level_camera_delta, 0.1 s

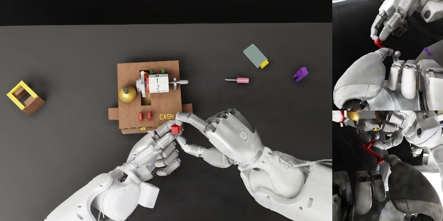R 28 774 139, -85 47 26, 6 56 -83, 24, tips -48 -75 195, -44 -106 193, -23 -75 100, -5 -78 94, 15 -85 83. L 32 827 153, 76 -53 36, 33 81 49, 4, tips -36 90 189, -36 101 189, -17 77 102, 2 78 96, 21 80 84. Camera 1026, 0 97 23, 100 0 0

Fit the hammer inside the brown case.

R508496498500500500503 L500500500500500500496i500500500m500500500l500500500
